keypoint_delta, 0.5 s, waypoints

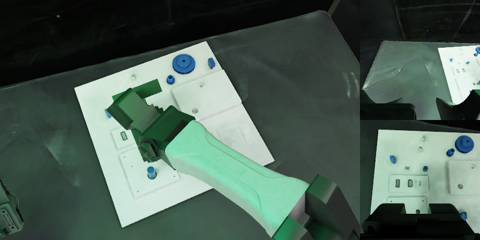R -52 703 249, -15 89 43, 92 -4 39, 9. L -306 544 93, -24 66 72, 95 0 32, 73. Camera 767, 0 91 42, 100 0 0

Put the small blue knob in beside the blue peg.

R499509504509502498491503491
